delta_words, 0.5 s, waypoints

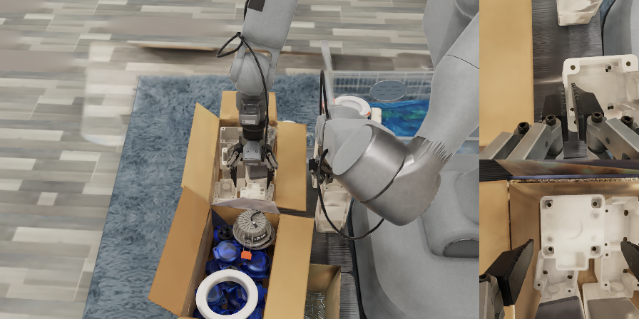R 21 1017 847, -2 96 -26, -100 -1 6, 78. L 196 995 839, 1 95 32, 100 0 -3, 6. Camera 1160, -1 74 68, 100 1 0

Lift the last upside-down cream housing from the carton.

R down 20 near 8 tipright 1 open 1 L up 14 near 2 tipaway 0 open 19
